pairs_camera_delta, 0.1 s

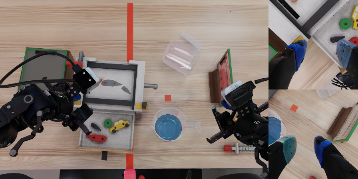R 200 39 728, -33 -32 89, 86 -50 13, 22. L -123 38 749, 31 4 95, 65 71 -25, 38. Camera 896, 0 -29 -96

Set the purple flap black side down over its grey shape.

R: position x=+1 y=+0 z=-1 rotation rx=+0.2 ry=+0.1 rz=+0.1 grip=+1 | L: position x=+11 y=+4 z=+1 rotation rx=-5.8 ry=-6.0 rz=-1.8 grip=+4
